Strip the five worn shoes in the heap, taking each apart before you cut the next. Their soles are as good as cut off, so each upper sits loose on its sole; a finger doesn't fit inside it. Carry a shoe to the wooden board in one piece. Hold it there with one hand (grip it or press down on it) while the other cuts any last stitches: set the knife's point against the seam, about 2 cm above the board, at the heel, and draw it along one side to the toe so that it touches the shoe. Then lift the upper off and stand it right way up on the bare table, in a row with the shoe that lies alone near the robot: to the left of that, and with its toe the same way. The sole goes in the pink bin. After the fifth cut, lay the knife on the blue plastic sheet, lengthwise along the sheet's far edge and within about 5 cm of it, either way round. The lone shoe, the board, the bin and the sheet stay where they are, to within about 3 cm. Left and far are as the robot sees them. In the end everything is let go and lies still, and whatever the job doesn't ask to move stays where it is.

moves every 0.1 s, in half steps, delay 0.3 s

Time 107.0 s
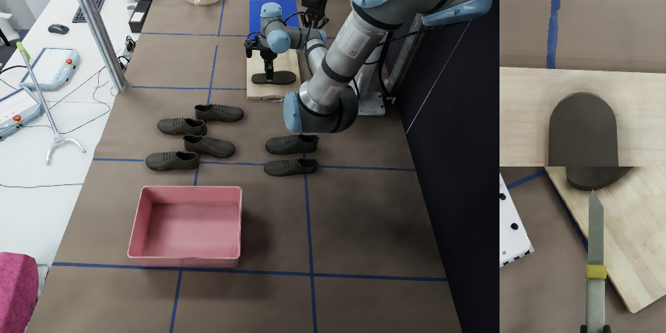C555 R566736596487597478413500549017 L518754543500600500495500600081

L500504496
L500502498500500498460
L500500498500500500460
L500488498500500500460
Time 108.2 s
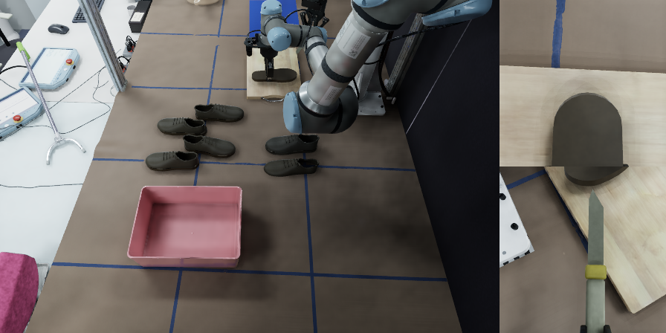C555 R566736596487597478413500549017 L518750543500600500494500600063

L498486502
L498488504
L498490504
L496492504
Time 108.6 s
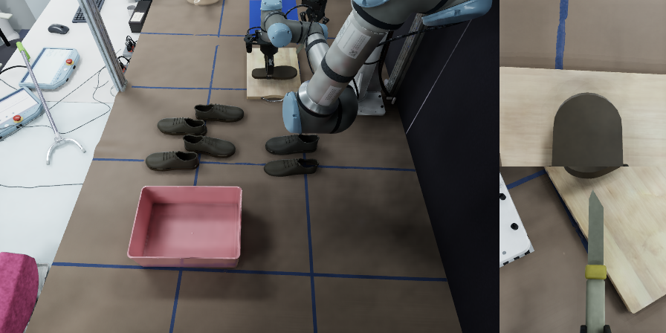C555 R566736596487597478413500549017 L518747542500600500494500600063

L498494504
L498496502
hold
hold
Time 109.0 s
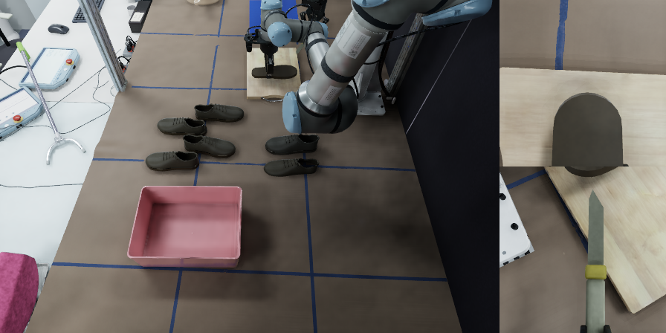C555 R566736596487597478413500549017 L518746543500600500494500600063

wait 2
L487502485
L447498445496502500490
L389488379492504501490
L327474299488506501490
L347476319490506501490
